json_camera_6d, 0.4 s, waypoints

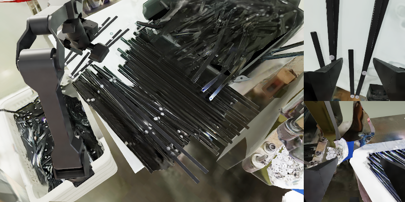R 348 228 399, 58 -13 80, 63 70 -34, 86. L -237 -166 875, 4 38 93, 88 42 -20, 61. Camera 725, 0 -44 -90
{"right": {"position": [0.348, 0.228, 0.399], "rotation": [0.516, -0.703, -0.489, 0.629, 0.699, -0.341], "gripper": 0.086}, "left": {"position": [-0.237, -0.166, 0.875], "rotation": [0.465, -0.826, 0.318, 0.885, 0.419, -0.205], "gripper": 0.061}}

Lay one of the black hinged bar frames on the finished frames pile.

{"right": {"position": [0.348, 0.228, 0.399], "rotation": [0.515, -0.703, -0.490, 0.629, 0.699, -0.341], "gripper": 0.086}, "left": {"position": [-0.237, -0.166, 0.875], "rotation": [0.465, -0.827, 0.316, 0.884, 0.419, -0.206], "gripper": 0.021}}
